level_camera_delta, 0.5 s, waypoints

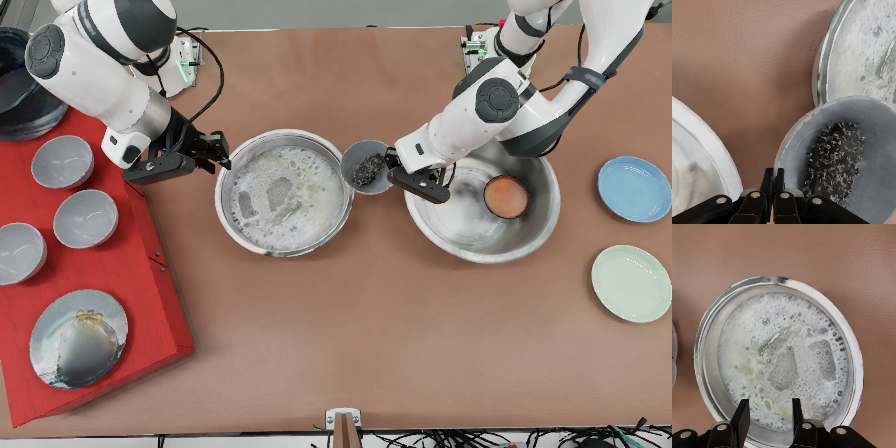R -243 725 377, 35 93 2, -93 35 -6, 37. L 135 828 403, -29 95 12, -90 -31 31, 5. Camera 1046, -1 95 33, 100 1 0

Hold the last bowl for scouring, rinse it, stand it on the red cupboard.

R651501529501503499499 L487493490501499505495
